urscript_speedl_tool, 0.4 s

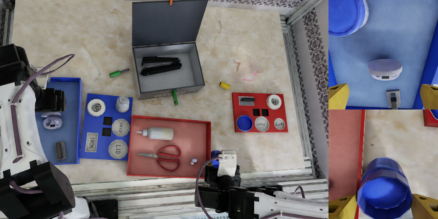R 345 797 -13, 18 82 54, 98 -21 -1, 54. L -223 749 164, -1 100 0, 100 1 9, 72. Camera 860, 18 96 22, 98 -19 0

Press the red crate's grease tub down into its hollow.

speedl(in_tool([0.052, 0.103, -0.048, -0.15, -0.08, -0.18]), a=5) # right
rq_move(162) # right
speedl(in_tool([0.000, 0.000, 0.000, 0.00, 0.00, 0.00]), a=5) # left
rq_move(58) # left
